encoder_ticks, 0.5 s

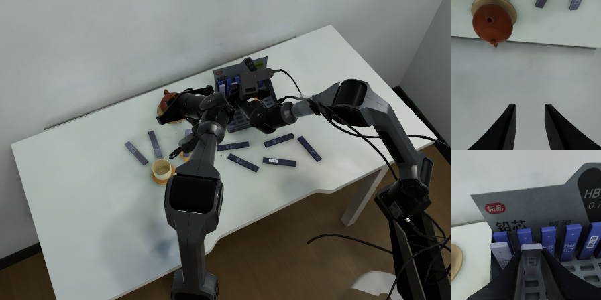R joints 48 131 -82 73 -44 -46, 519 -67 102, 91 -9 -41, -13 -99 -8, 17. L joints -26 102 -78 59 48 94, 451 154 234, 77 19 -60, -23 97 2, 26. Camera -250 365 1123, 48 -25 -84, -46 -89 0
2600,3535,1119,2881,1544,1519,17,1756,3206,1163,2722,2597,3121,26

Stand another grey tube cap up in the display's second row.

2606,3607,928,3137,1554,1233,2,1761,3231,1145,2614,2668,2918,25
